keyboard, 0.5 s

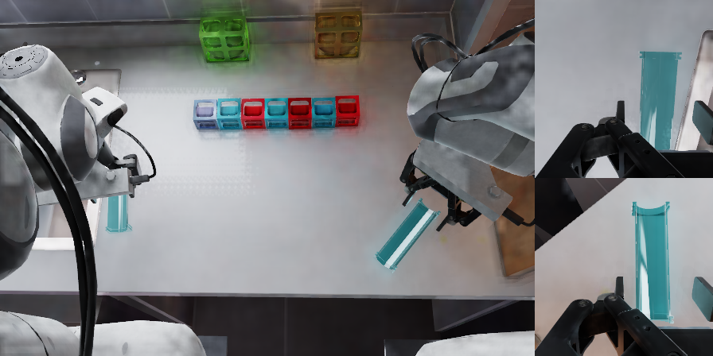R 209 847 273, -29 90 -32, -75 0 67, 64. L -333 852 321, 1 99 -15, -99 -1 -13, 64. Camera 912, -6 92 38, 100 7 0

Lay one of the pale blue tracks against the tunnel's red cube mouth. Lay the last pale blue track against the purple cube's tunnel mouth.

R> f3 x1 L> f3 x1
